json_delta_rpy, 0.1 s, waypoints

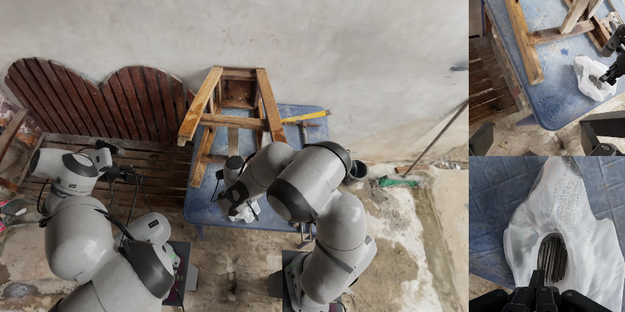R 283 8 91, -10 -3 -99, 41 -91 -1, 2. L 274 380 360, 28 -49 -83, -42 -83 35, 88. Camera -90 3 1292, 45 2 -89, 8 -100 2

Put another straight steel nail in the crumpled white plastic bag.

{"right": {"position": {"x": -2.2, "y": -3.6, "z": -12.7}, "rotation": {"roll": -0.1, "pitch": -0.9, "yaw": -1.0}, "grip": 0.00}, "left": {"position": {"x": 0.0, "y": 0.5, "z": -0.1}, "rotation": {"roll": 0.0, "pitch": 0.0, "yaw": 0.1}}}
